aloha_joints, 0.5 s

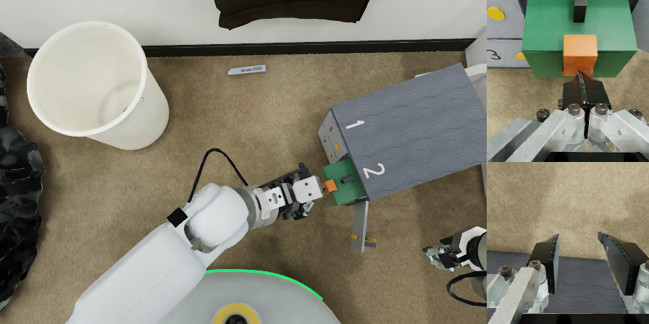R joints -9 18 -67 108 -85 48 -28, 273 -328 189, -1 0 -100, -42 91 0, 40. L joints 48 -73 19 -80 -1 25 28, 384 -118 143, 24 -67 -71, -94 -34 0, 0. Camera 306 1 860, 19 8 -98, 3 -100 -7
[0.838, -1.282, 0.340, -1.400, -0.016, 0.437, 0.494, 0.00, -0.163, 0.313, -1.171, 1.892, -1.487, 0.834, -0.492, 0.40]

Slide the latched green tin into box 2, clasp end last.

[0.739, -1.409, 0.414, -1.273, -0.046, 0.462, 0.436, 0.00, -0.163, 0.313, -1.171, 1.892, -1.487, 0.834, -0.492, 0.40]
